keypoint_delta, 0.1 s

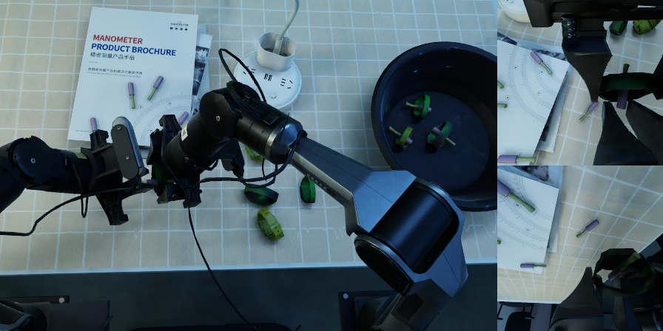R -78 736 214, -47 87 -17, 31 -2 -95, 61. L -109 739 212, 56 81 17, 29 0 -96, 20. Camera 851, 8 95 31, 100 -9 0

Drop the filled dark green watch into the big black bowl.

R508500502504501489498500509 L471509512481512466496511478
